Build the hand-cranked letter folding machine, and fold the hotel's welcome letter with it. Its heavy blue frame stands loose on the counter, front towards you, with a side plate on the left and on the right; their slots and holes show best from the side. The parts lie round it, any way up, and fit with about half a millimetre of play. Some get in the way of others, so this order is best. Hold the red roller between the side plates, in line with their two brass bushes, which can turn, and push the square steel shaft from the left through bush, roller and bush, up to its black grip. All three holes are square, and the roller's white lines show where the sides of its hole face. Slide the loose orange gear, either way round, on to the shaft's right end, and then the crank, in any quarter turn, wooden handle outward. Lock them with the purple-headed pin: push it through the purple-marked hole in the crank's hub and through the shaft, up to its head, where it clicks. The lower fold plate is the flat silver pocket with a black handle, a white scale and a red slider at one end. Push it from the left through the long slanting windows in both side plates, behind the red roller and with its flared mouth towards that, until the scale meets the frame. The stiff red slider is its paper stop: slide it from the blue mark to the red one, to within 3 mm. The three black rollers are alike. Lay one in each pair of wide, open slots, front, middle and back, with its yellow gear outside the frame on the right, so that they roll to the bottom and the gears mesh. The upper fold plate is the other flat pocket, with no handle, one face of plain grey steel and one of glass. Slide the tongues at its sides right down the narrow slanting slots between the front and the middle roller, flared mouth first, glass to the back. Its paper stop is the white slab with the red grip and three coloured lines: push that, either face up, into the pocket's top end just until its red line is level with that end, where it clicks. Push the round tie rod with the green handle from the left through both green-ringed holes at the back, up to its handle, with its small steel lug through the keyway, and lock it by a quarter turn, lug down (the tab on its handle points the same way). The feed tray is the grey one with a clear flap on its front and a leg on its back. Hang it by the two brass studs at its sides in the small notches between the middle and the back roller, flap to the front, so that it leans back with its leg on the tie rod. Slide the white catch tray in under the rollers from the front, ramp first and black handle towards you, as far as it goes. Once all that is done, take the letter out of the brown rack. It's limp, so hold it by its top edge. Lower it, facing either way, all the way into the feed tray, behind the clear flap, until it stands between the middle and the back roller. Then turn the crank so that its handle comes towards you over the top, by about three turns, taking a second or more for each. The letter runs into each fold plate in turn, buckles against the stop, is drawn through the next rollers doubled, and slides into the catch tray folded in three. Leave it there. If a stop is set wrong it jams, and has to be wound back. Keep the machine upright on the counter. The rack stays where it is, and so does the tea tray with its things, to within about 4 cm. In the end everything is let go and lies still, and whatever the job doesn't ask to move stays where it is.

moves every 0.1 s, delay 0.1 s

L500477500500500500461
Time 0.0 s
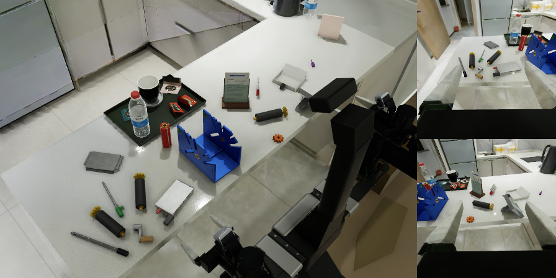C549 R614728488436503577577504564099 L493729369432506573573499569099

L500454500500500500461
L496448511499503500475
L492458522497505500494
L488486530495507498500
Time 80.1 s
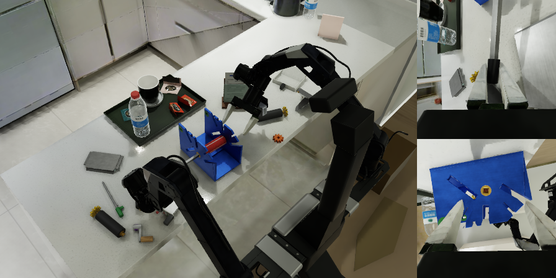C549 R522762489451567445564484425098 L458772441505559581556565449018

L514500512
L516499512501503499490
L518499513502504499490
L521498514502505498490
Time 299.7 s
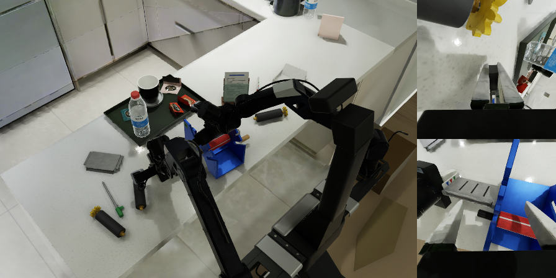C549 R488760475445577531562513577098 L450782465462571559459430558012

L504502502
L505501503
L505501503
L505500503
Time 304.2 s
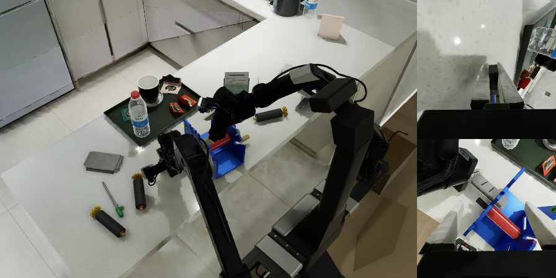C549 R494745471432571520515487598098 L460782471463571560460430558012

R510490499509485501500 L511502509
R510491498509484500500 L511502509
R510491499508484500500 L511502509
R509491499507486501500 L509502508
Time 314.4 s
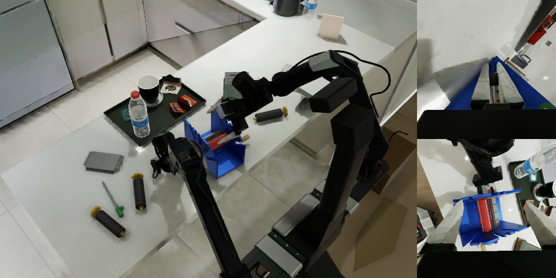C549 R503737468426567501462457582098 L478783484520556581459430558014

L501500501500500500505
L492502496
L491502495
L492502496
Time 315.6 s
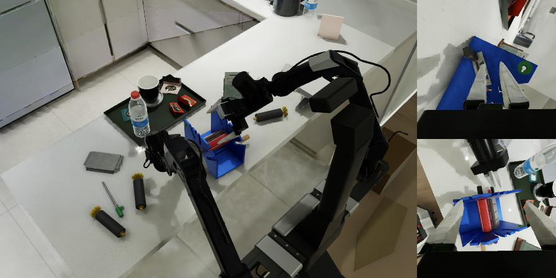C549 R503737468426567501462457582098 L477768478529544585490413549020

L499503495508511511500
L499503495508512511500
L499502496509512510500
L498502496509511510500
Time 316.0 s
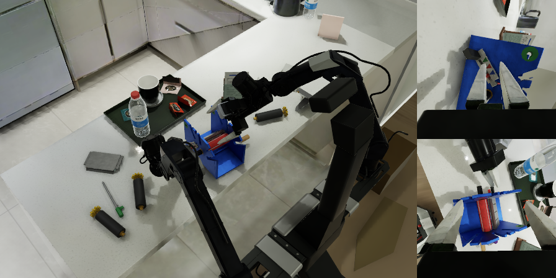C549 R503737468426567501462457582098 L478769477536539584510408539020

L498502497510511511500
L499502497510511511500
L499502497509511511500
L499502496509511511500
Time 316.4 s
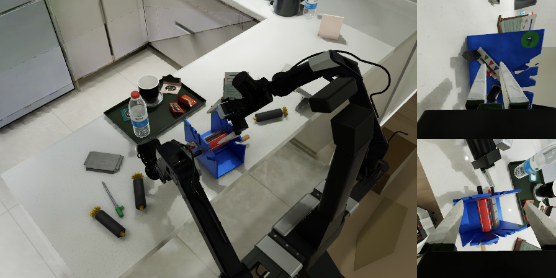C549 R503737468426567501462457582098 L478769475546533582533407519020

L498501496509512511500
L498502496509512511500
L498502497508511510500
L499502497508511510500
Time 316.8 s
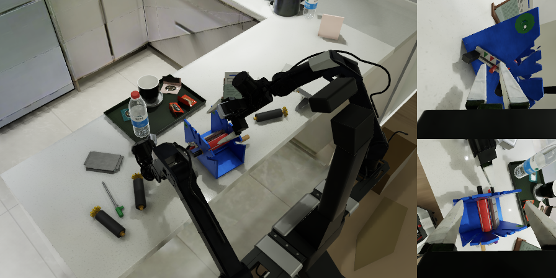C549 R503737468426567501462457582098 L478769474555530578550413499020

L499502497509511510500
L498502497509511510500
L498502497509511511500
L498502497508511510500
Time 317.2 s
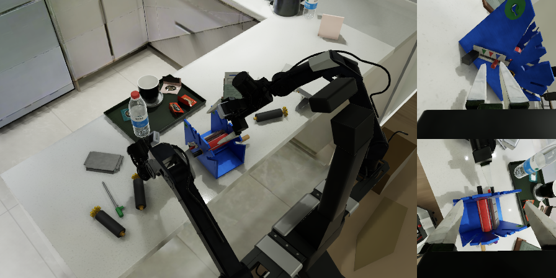C549 R503737468426567501462457582098 L479770472562529573560423480020

L499501497508512510500
L499501497508512510500
L498501499504506505500
L498500500
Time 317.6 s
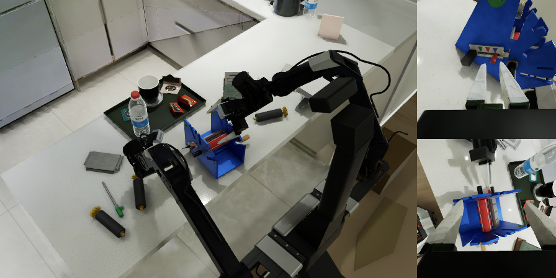C549 R503737468426567501462457582098 L479770471569531565566435461020

hold
hold
L504502504
L508504507
L512505507500499501500
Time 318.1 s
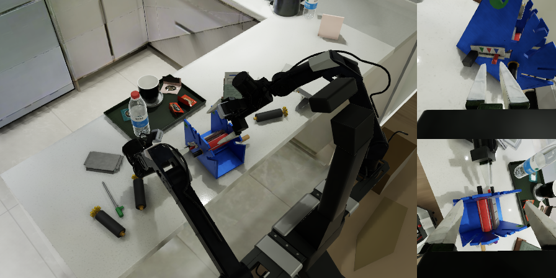C549 R503737468426567501462457582098 L479770472569530566566435461020

L512504506
L510502504
L507501505
L507501504
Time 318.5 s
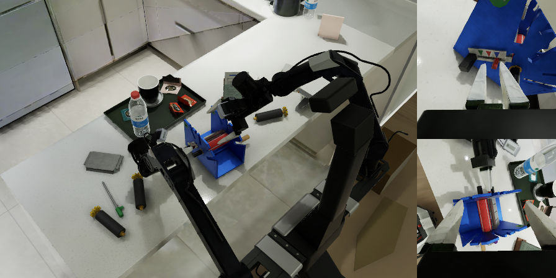C549 R503737468426567501462457582098 L482772474568531566566435462020

L508501504
L508502505
L507501505
L506502503
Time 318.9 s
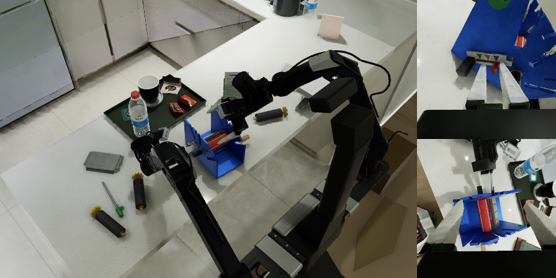C549 R503737468426567501462457582098 L484772476568531566566435462020

L504502501
L502501500
L502501500
L502501500
L502501500
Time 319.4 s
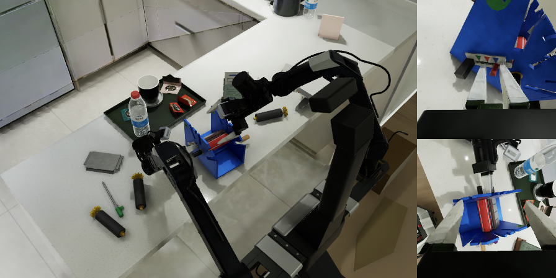C549 R503737468426567501462457582098 L485772476568531566566435462020

hold
hold
hold
hold
L500500500501500500479
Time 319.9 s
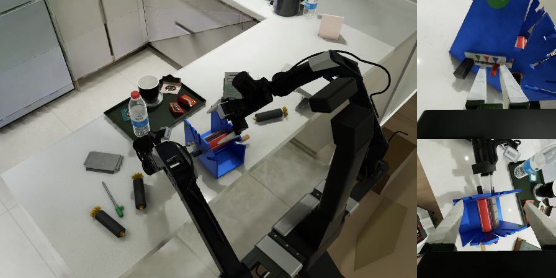C549 R503737468426567501462457582098 L485772476568531566566435462020

L500500500501500500479
L500500500500500500489
L500500500500500500489
L500500500500500500489
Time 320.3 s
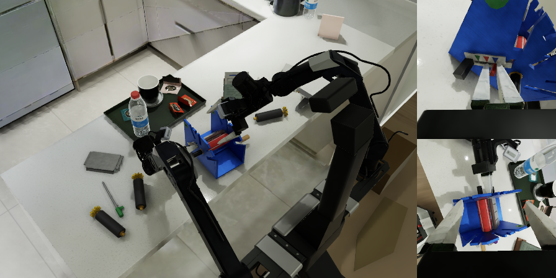C549 R503737468426567501462457582098 L485772476569531566566436461011

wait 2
L499502502
L499503504
L498505505
L497507506
L498507506
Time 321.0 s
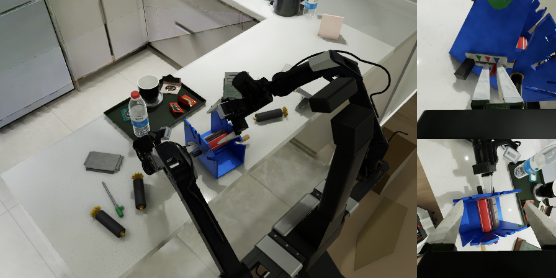C549 R503737468426567501462457582098 L485773477569530566565435461011

L498507506
L499505505
L500503504
L501502503
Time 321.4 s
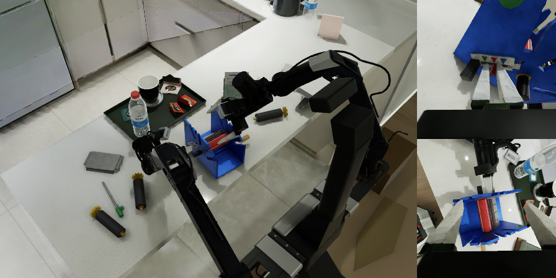C549 R503737468426567501462457582098 L484774478569530566565435461011

L501502502
L501502502
L501501502
L501501502
L501501502
L501501502
L501501502
L501501502
L501501502
L501501502
L500501501500500500514
L499500500500500500507
L493498494
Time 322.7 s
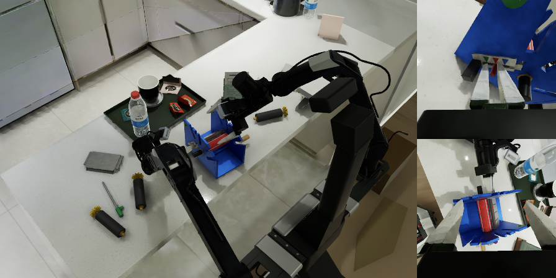C549 R503737468426567501462457582098 L484775478568531566566435462016

L488496488
L484495487
L483495488
L487495490
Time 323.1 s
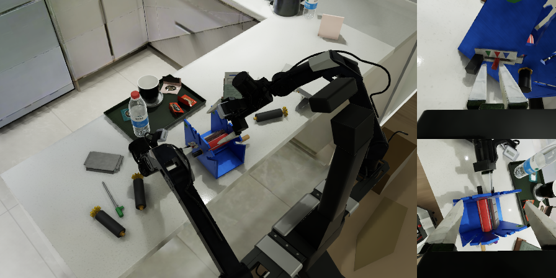C549 R503737468426567501462457582098 L480775475568532566567436462018

L491495492
L492496493
L491496493
L491496493
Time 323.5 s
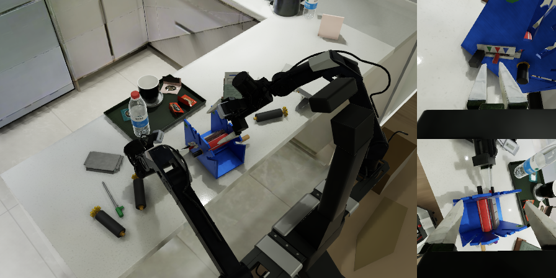C549 R503737468426567501462457582098 L478774473568532566566436461018

L491496493
L494497494
L496498496
L497498497
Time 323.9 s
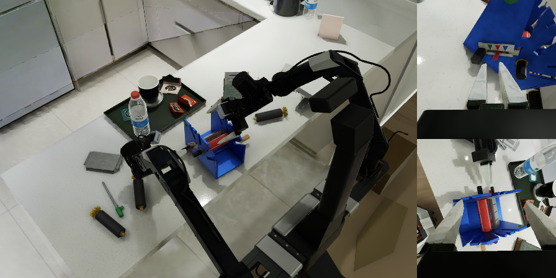C549 R503737468426567501462457582098 L476773472568532566567436462018

L497498497
L497498497
L497498497
L498499498
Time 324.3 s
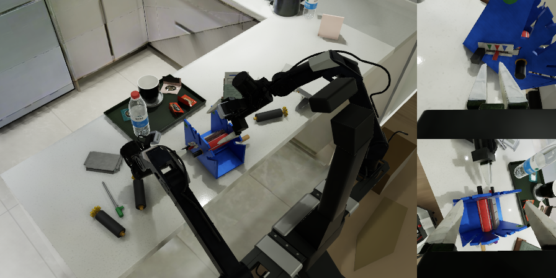C549 R503737468426567501462457582098 L476773472568531566566436462018

hold
hold
hold
R510503511499502496461
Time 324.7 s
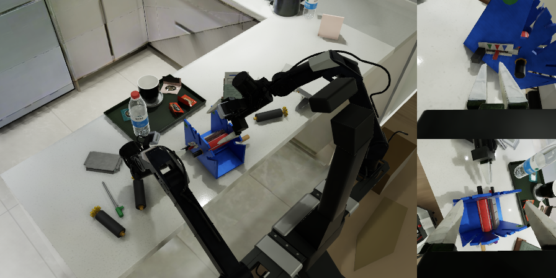C549 R503737468426567501462457582098 L476773472568531566566436461018

R521507522499503493461
R526507529500505493476
R527506529500505493495
R527507527500504492500
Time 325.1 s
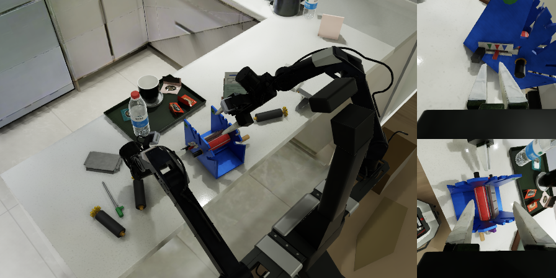C549 R511739476432573504463461584060 L476773471569531566566435462018

R527508527500505492500
R527508528500505492500
R528508527499504492500
R527507527499505493500
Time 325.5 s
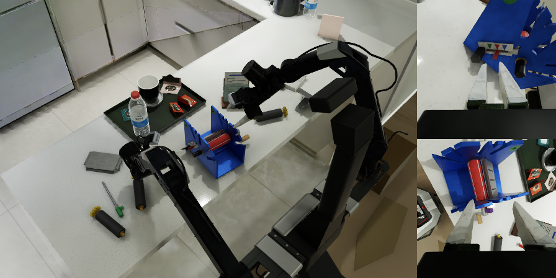C549 R520742486440579507463465586060 L476773471569531566566435462018

R527507528500505493500
R528508527500504492500
R528508527499505492500
R527508527499505492500
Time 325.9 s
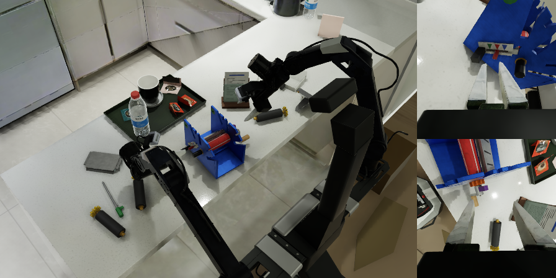C549 R532746497450586510465469589060 L476773471569531566566435462018

R527507527500505493500
R526506527500505493500
R527506527499505493500
R527507528499505492500
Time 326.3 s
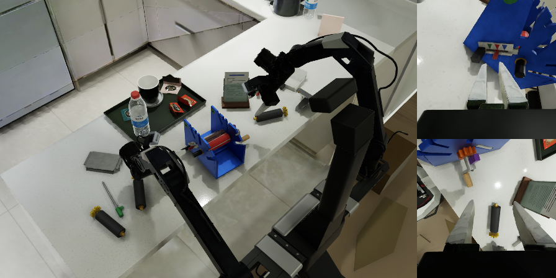C549 R541749506458590512467473590060 L476773471569531566566435462018

R526507528500505492500
R526509527500504492500
R526510526499504492500
R524509525499505493500
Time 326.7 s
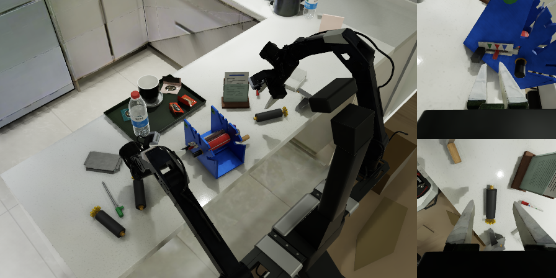C549 R551751516468594514469476592060 L476773471569531566566435462018

R516506517500504496500
R509511509500502497500
R505516504500501497500
R504518502499501497500
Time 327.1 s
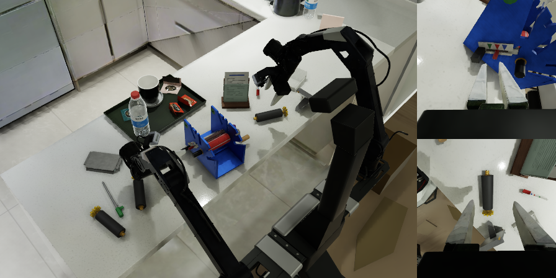C549 R557754522474595515472478593060 L476773471569531566566435462018

R503516501499501497500
R502512502
R502510503500501498500
R503509503
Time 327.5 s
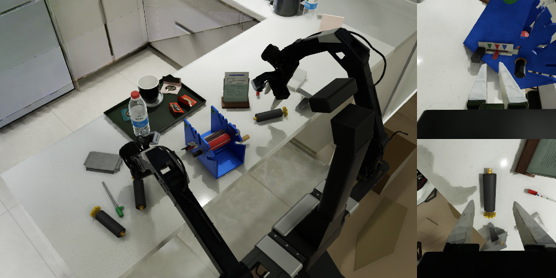C549 R558760523477596514471479594060 L476773471569531566566435462018

R502509502
R502509502500501499500
R502508502
R502505501
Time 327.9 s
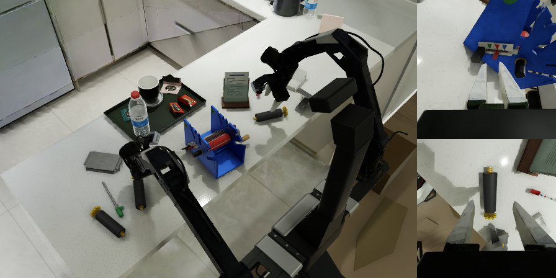C549 R558763523478597514472480594060 L476773471569531566566435462018

R501502501
hold
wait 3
R499516503500501499500
R497529504
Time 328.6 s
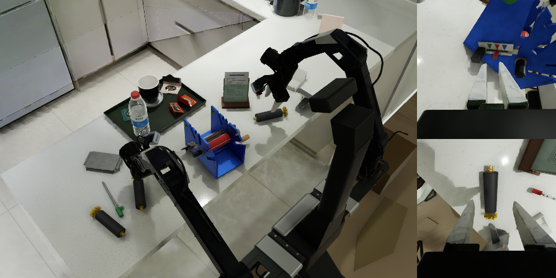C549 R558764524479597515472479594060 L476773471569531566566435462018

R498535502
R499531501
R498523502
R498517502501501500500
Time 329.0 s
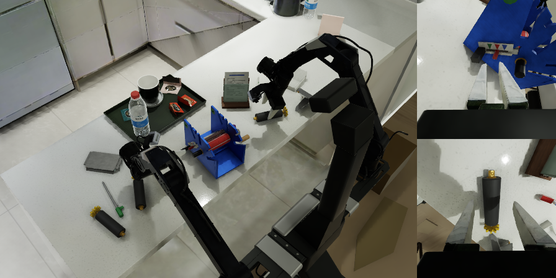C549 R556776525480597515473480594060 L476773471569531566566435462018

R499514501
R499510499
R499509499
R499508500
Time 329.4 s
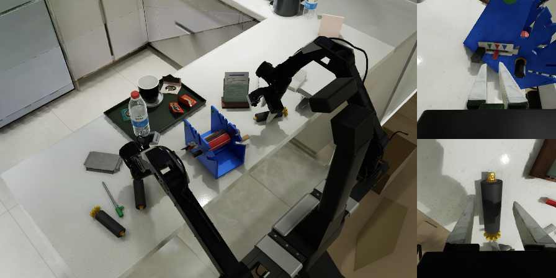C549 R556780526480597516474479594060 L476773471569531566566435462018

R499508500
R498508500
R498508500
R499507500
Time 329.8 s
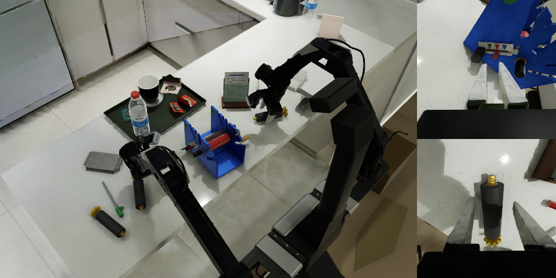C549 R556783526480597516474479594060 L476773471569531566566435462018

R499503500
R499501499
hold
hold
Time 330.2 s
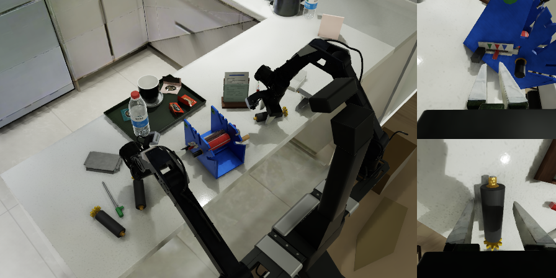C549 R555784526480597516474479594060 L476773471569531566566435462018

R500500499500499500462
R500500499500499500462
R500500499500500500477
R500500500500500500487
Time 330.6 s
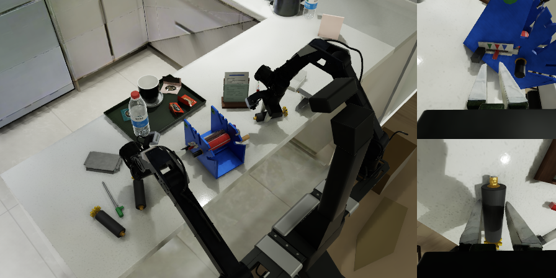C549 R555784526480597516474479594035 L476773471569531566566435462018

R500500500500500500487
R500500500500500500487
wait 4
R499477499
R498455499
R480447493506498504490
R460446489513495509490
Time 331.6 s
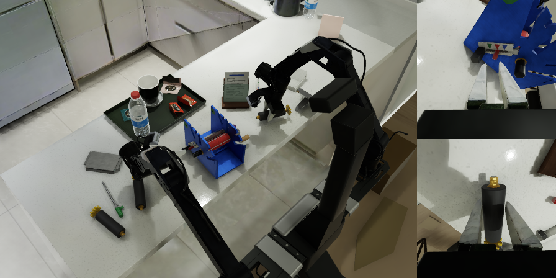C549 R557778525484598514474482595036 L476773471569531566566435462018

R452456477513492509490
R453463474513493508490
R454463476513494509490
R452461476514493510490
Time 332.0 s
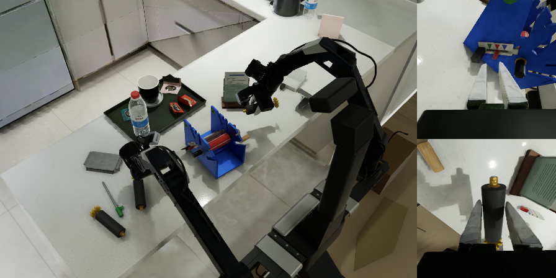C549 R541764517474592528469464588036 L476773471569531566566435462018

R452459477514493510490
R452459476513493510490
R452461476513494510490
R453463475513494509490
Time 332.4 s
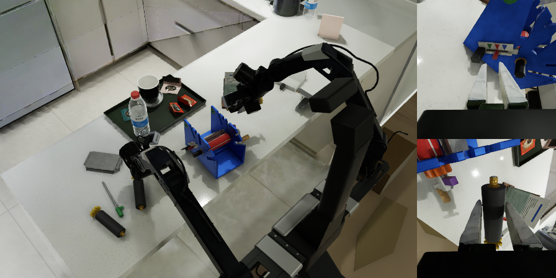C549 R524751508462583541466446577036 L476773471569531566566435462018

R453463474513494509490
R453462474512493509490
R454461474512493509490
R454460474513494510490
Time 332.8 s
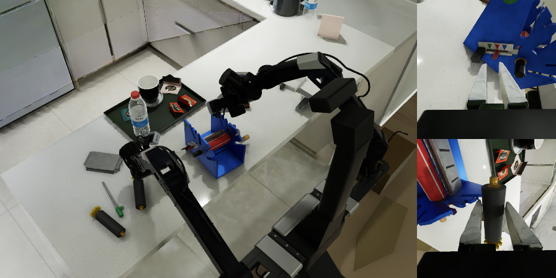C549 R507740499452571551465431563036 L476773471569531566566435462018

R460481478513494510490
R469501482511494510490
R484510490508497506490
R495514497505499503490
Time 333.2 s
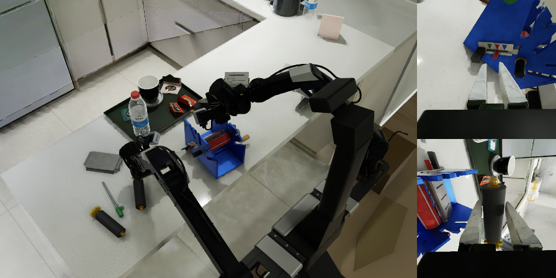C549 R493737490440557556468419548036 L476773471569531566566435462018

R498509500503499504490
R499505501502500504490
R499502502502500504490
R498498502502500504490
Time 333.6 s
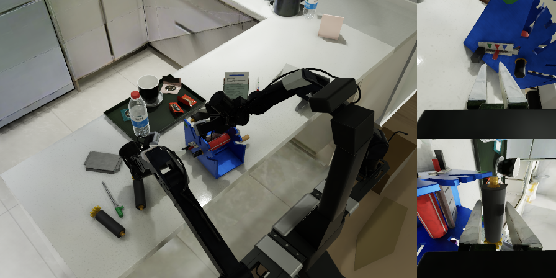C549 R492745490439555557467417544036 L476773471569531566566435462018

R499498501502500504490
R498497501502500503490
R499498502502500503490
R498497502502500504490
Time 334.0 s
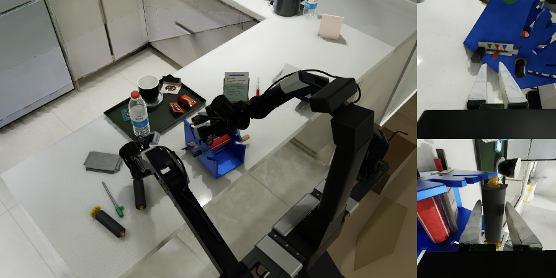C549 R492748490438553558468415542036 L476773471569531566566435462018

R498497501501500503490
R498494501501501503490
R498491502501501503490
R498489502501500503490
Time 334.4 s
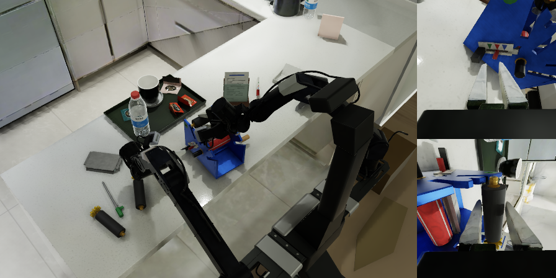C549 R493751490438552559468415542036 L476773471569531566566435462018

R497489501500500503490
R497489501500501504490
R497488501500501504490
R498490501
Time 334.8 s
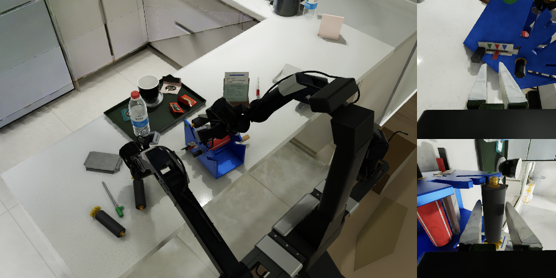C549 R492750490438552559468415541036 L476773471569531566566435462018

R499492501
R499494501
R499497500
hold
